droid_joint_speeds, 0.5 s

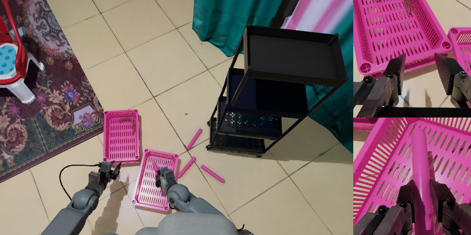R joints -57 82 -25 84 47 -35 33, 365 134 77, 44 35 -83, 40 -90 -18, 19. L joints 94 -35 -21 -100 -53 8 -1, 397 344 169, 73 -22 -65, -20 -97 10, 37. Camera 68 50 1516, 41 1 -91, 6 -100 2

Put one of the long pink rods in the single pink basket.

[0.14, -0.03, -0.21, -0.15, 0.19, 0.19, 0.04, 1.00, 0.00, 0.00, 0.00, 0.00, 0.00, 0.00, 0.00, 0.62]
